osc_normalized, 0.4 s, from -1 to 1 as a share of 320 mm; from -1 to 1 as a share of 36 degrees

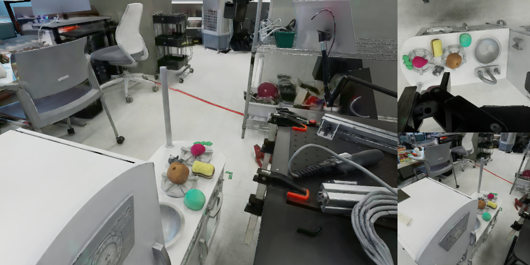R 476 -35 546, 2 18 -98, 2 98 18, 89. Camera 331 515 620, 32 -77 -55, -92 -39 0

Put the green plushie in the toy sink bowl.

[0.171, 0.062, -0.427, -0.143, 0.015, 0.014, -1.00]
